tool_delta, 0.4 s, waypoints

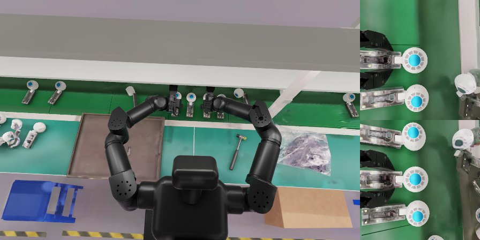R 194 1248 611, 4 94 34, 100 0 -10, 43. L -18 1251 620, 3 94 33, 99 0 -10, 43. Camera 1276, 1 92 39, 100 -1 0

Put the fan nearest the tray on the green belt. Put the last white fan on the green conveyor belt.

R501500502500500500486 L503501500500500500486
